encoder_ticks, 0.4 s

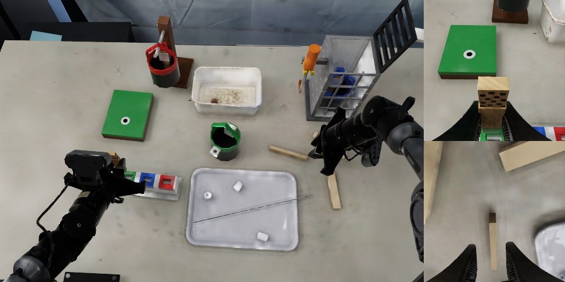R joints 3 110 -68 26 51 93, 366 -205 70, 11 34 -94, -96 27 -1, 24. L joints -21 64 -17 -68 -14 58, 285 248 134, 83 -5 -56, -7 -100 -1, 17. Camera -3 4 850, 44 5 -90, 5 -100 -3
2086,3297,1272,2344,2634,3105,24,1809,2778,1857,1276,1894,2711,17

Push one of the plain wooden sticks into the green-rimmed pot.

2087,3308,1271,2343,2631,3109,24,1805,2817,1887,1474,1870,2499,0
